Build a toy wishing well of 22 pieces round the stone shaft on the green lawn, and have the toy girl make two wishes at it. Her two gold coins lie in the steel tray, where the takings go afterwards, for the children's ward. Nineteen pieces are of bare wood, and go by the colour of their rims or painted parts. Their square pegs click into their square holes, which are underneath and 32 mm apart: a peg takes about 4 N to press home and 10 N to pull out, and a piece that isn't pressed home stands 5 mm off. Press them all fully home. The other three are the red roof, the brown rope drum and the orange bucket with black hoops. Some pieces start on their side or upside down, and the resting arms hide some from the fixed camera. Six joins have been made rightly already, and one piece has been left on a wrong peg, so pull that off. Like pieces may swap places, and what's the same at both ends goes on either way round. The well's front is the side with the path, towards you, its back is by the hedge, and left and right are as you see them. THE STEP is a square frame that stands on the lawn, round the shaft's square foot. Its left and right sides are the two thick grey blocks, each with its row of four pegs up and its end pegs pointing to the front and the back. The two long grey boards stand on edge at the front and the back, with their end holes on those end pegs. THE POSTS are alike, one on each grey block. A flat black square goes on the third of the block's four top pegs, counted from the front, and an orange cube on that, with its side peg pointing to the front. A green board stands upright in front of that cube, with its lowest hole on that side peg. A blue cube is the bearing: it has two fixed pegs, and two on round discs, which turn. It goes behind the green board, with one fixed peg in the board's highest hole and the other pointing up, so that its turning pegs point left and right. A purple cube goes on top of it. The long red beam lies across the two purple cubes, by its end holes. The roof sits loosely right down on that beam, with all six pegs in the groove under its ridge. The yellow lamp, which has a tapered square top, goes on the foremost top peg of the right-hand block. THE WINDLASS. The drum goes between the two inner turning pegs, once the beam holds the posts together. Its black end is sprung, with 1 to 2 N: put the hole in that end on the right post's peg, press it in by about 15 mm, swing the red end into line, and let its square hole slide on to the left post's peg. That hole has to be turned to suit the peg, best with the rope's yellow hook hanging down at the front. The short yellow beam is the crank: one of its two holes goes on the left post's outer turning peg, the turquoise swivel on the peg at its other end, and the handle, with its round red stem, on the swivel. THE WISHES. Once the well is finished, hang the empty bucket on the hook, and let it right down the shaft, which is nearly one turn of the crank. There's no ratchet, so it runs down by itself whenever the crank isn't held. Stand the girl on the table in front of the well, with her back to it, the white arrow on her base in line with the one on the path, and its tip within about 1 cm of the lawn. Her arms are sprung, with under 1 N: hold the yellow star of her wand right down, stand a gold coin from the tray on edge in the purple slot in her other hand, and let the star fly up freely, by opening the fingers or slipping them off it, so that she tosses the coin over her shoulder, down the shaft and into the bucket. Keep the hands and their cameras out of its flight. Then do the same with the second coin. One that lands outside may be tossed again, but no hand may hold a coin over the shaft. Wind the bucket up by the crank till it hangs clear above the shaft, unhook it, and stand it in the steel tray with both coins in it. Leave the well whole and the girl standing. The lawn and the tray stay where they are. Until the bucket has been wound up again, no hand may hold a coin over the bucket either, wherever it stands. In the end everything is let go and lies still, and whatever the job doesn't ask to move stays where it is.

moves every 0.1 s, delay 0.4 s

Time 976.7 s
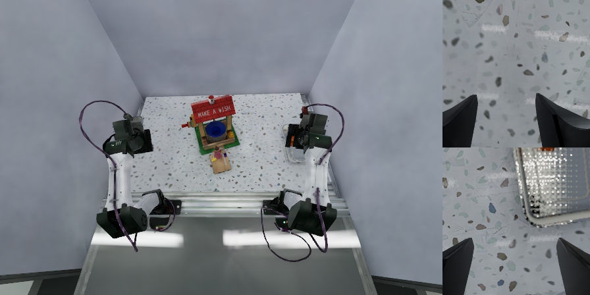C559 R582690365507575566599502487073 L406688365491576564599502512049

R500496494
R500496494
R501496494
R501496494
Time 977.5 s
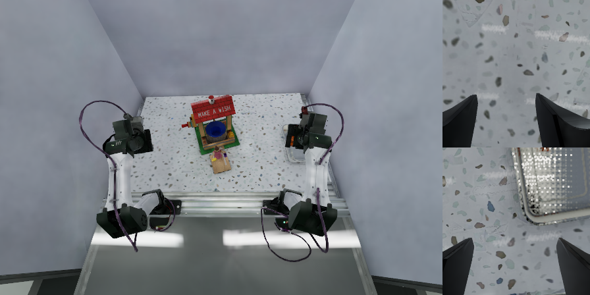C559 R582689365508575566599501487073 L406688365491576564599502512049

R500499496
R500499496
R500498496
R500499496
R500498496
R500498496
R500498496
R500498496
R500498496
R500499497
R500500498
hold
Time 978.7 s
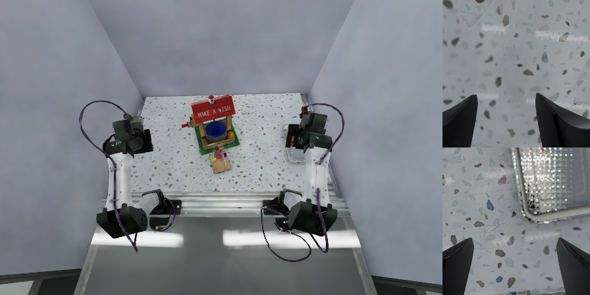C559 R582689364508576565599500486073 L406688365491576564599502512049

hold
hold
hold
hold
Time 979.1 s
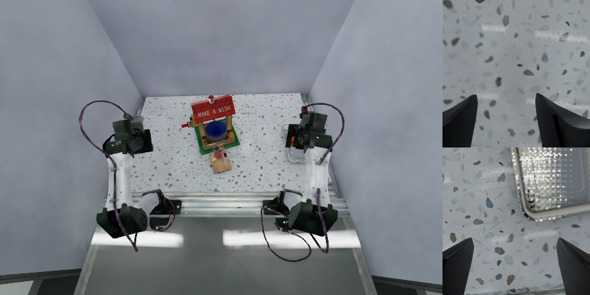C559 R582689364509576564599500486073 L406688365491576564599502512049

hold
hold
hold
hold
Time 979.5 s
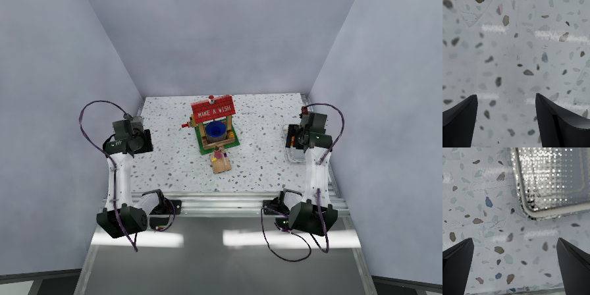C559 R582689363509576564599500486073 L406688365491576564599502512050

hold
hold
hold
hold
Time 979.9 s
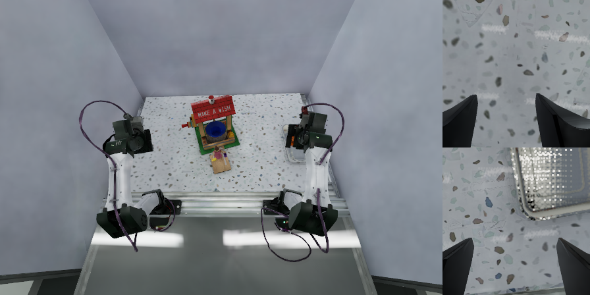C559 R582689363509576564599500486073 L406688365491576564599502512050

hold
hold
hold
hold
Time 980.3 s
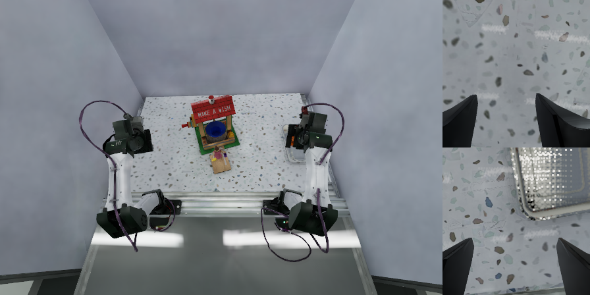C559 R582689363509576564599500486073 L406688365491576564599502512050

done
